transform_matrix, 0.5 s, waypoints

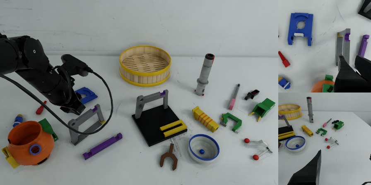R 172 -321 139, 93 -11 -35, -9 -99 5, 100. L 387 185 120, 28 -21 -94, -63 -78 -1, 27. Camera 14 19 515, 74 -1 -67, 0 -100 1
right matrix: 0.357 -0.093 0.929 0.172 0.015 -0.994 -0.105 -0.321 0.934 0.051 -0.354 0.139; gripper: 0.100
left matrix: 0.728 -0.626 0.280 0.387 -0.590 -0.780 -0.209 0.185 0.349 -0.013 -0.937 0.120; gripper: 0.027

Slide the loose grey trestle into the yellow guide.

left matrix: 0.716 -0.645 0.265 0.401 -0.604 -0.764 -0.227 0.165 0.349 0.003 -0.937 0.070; gripper: 0.026
